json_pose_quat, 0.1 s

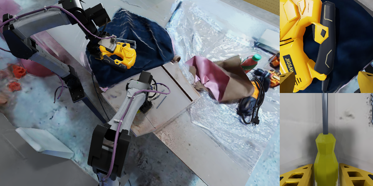R 305 -31 83, 15 3 -99, 23 -97 0, 26. L 244 290 221, 24 -4 -97, -77 -62 -17, 72. Camera 164 -263 776, 21 40 -89, 89 -46 0
{"right": {"position": [0.305, -0.031, 0.083], "rotation": [0.008, -0.990, -0.116, -0.077], "gripper": 0.026}, "left": {"position": [0.244, 0.290, 0.221], "rotation": [0.035, -0.891, 0.437, -0.120], "gripper": 0.072}}

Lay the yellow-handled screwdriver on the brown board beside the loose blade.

{"right": {"position": [0.303, -0.033, 0.084], "rotation": [0.007, -0.991, -0.116, -0.073], "gripper": 0.042}, "left": {"rotation": [0.036, -0.891, 0.437, -0.121]}}
